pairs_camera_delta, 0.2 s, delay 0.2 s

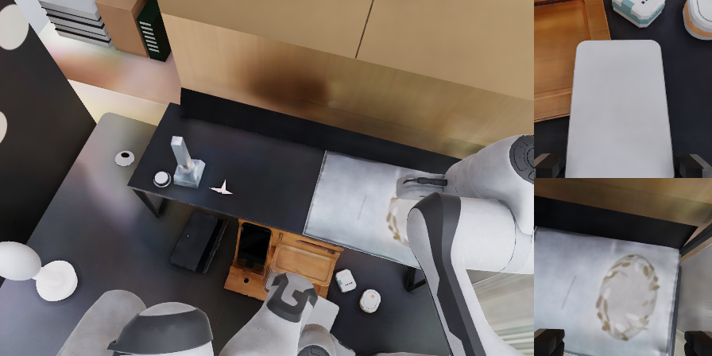R 334 37 763, 1 21 98, 100 9 -3, 78. L 120 398 1017, 12 18 98, 88 44 -19, 68. Camera 1133, 1 -43 -90

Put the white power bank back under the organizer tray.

R: grip=+1 | L: position x=-20 y=-47 z=+20 rotation rx=-0.7 ry=-7.2 rz=-14.5 grip=-7
